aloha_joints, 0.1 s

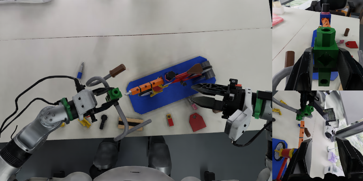R joints -100 -100 82 10 75 -44 75, 248 -135 350, 19 93 -30, 57 14 81, 32. L joints -40 100 -28 -34 -91 11 -26, 253 66 244, 40 -87 -30, -91 -41 0, 26. Camera 176 -7 862, 15 2 -99, 3 -100 -1
[-0.700, 1.746, -0.488, -0.598, -1.590, 0.185, -0.451, 0.32, -1.753, -1.748, 1.428, 0.173, 1.306, -0.760, 1.303, 0.39]

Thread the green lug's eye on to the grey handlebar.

[-0.679, 1.726, -0.497, -0.646, -1.572, 0.148, -0.392, 0.00, -1.753, -1.747, 1.428, 0.173, 1.305, -0.760, 1.303, 0.40]
